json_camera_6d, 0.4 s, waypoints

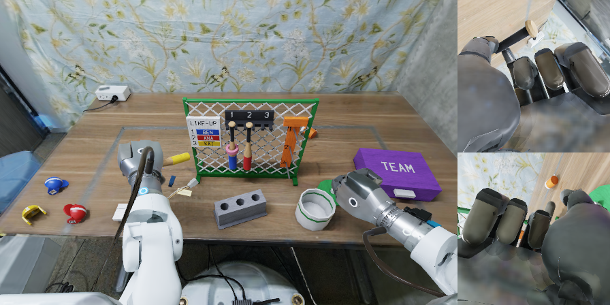R 326 73 608, 46 -41 79, 82 54 -19, 13, tips -49 -148 233, -48 -171 233, -22 -139 139, -2 -145 134, 13 -153 126. L -203 38 608, -36 31 88, -46 -88 12, 7, tips -47 162 213, -49 180 215, -21 151 135, -3 156 125, 14 163 110. Camera 630, -2 -69 -73
{"right": {"position": [0.326, 0.073, 0.608], "rotation": [0.348, -0.737, -0.580, 0.819, 0.540, -0.194], "gripper": 0.013, "thumb": [-0.049, -0.148, 0.233], "index": [-0.048, -0.171, 0.233], "middle": [-0.022, -0.139, 0.139], "ring": [-0.002, -0.145, 0.134], "little": [0.013, -0.153, 0.126]}, "left": {"position": [-0.203, 0.038, 0.608], "rotation": [-0.812, 0.361, -0.459, -0.461, -0.878, 0.125], "gripper": 0.007, "thumb": [-0.047, 0.162, 0.213], "index": [-0.049, 0.180, 0.215], "middle": [-0.021, 0.151, 0.135], "ring": [-0.003, 0.156, 0.125], "little": [0.014, 0.163, 0.110]}}

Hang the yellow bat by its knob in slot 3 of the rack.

{"right": {"position": [0.414, 0.110, 0.629], "rotation": [0.318, -0.805, -0.500, 0.732, 0.544, -0.410], "gripper": 0.013, "thumb": [-0.049, -0.148, 0.233], "index": [-0.048, -0.171, 0.233], "middle": [-0.022, -0.139, 0.139], "ring": [-0.002, -0.145, 0.134], "little": [0.013, -0.153, 0.126]}, "left": {"position": [-0.123, 0.041, 0.572], "rotation": [-0.947, -0.047, -0.317, 0.061, -0.997, -0.036], "gripper": 0.000, "thumb": [-0.047, 0.162, 0.213], "index": [-0.049, 0.180, 0.215], "middle": [-0.021, 0.151, 0.135], "ring": [-0.003, 0.156, 0.125], "little": [0.014, 0.163, 0.110]}}
